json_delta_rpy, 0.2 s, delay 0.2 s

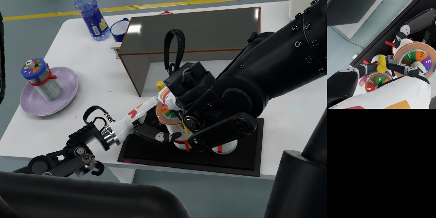R 334 -42 167, -1 0 -100, 71 70 -1, 14, tips -8 114 203, -9 152 206, -16 119 145, -37 124 145, -55 128 144. L 387 1 89, -15 -96 -22, 99 -16 3, 65, tips -17 103 185, -14 193 188, 1 134 131, 21 141 129, 39 150 128. Camera -16 -215 715, 54 32 -77, 21 -95 -25

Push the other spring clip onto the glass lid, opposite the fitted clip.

{"right": {"position": {"x": 0.9, "y": 1.0, "z": -0.5}, "rotation": {"roll": -0.1, "pitch": 0.1, "yaw": 0.0}, "grip": 0.00}, "left": {"position": {"x": -0.1, "y": -0.5, "z": 0.0}, "rotation": {"roll": 0.0, "pitch": -0.3, "yaw": -0.1}, "grip": 0.20}}
